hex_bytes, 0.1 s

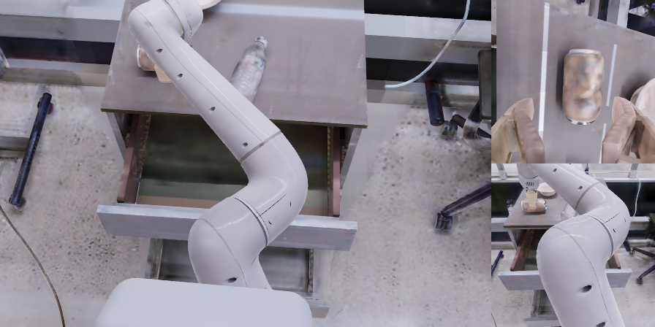R -176 1028 832, -16 89 42, -2 -43 90, 91. Camera 1121, 0 88 48, 100 0 0

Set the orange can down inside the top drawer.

80281580680080280E79C
